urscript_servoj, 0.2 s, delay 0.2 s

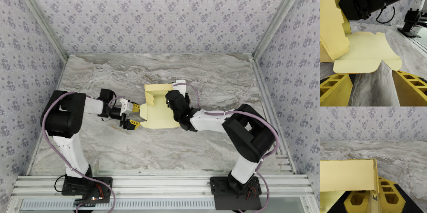R joints 42 102 49 23 36 20, 402 -74 110, 91 3 -41, 3 -100 -1, 5. L joints -9 115 50 -8 74 68, 300 100 48, -6 -96 -26, -100 4 9, 69. Camera -112 -3 855, 50 1 -86, 0 -100 -1
servoj([0.7355, 1.7830, 0.8602, 0.3934, 0.6328, 0.3466]) # right
rq_move(241) # right
servoj([-0.1640, 2.0037, 0.8763, -0.1444, 1.2972, 1.1799]) # left
rq_move(67) # left

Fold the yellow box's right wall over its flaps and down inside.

rq_move(255) # right
servoj([-0.1997, 1.8955, 0.8556, -0.0917, 1.2774, 1.0520]) # left
rq_move(66) # left
